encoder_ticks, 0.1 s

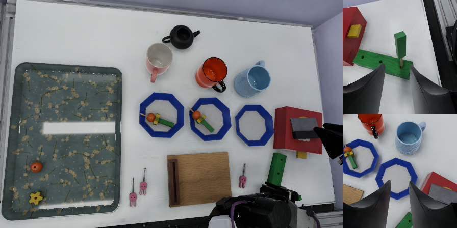R joints -3 65 69 -36 -20 -12, 334 -274 273, 81 30 -50, 35 -94 0, 26. L joints -71 123 76 35 19 13, 145 -276 106, -1 -98 -20, -99 4 -16, 35. Camera 300 200 708, 15 -21 -97, -2 -98 21
2015,2790,2834,1638,1826,1907,26,1235,3450,2913,2446,2261,2195,35

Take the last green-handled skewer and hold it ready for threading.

2015,2790,2834,1638,1826,1908,27,1218,3516,2963,2476,2230,2173,34
